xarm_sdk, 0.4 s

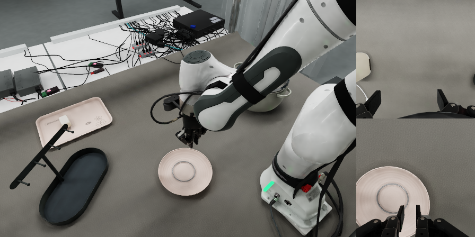R 262 -321 126, 0 -2 -100, 2 -100 2, 22. L 515 540 424, -7 5 -100, 0 -100 -5, 89. Camera -130 -4 779, 58 -37 -72, -55 -84 -1
right.set_servo_cartesian([262.3, -320.7, 126.4, 179.1, 0.2, 1.1])
right.set_gripper_position(215)
left.set_servo_cartesian([515.5, 539.5, 424.3, -177.2, 3.8, 0.3])
left.set_gripper_position(849)

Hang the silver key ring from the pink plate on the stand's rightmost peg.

right.set_servo_cartesian([247.1, -304.4, 87.3, 179.7, 0.3, -0.4])
right.set_gripper_position(217)
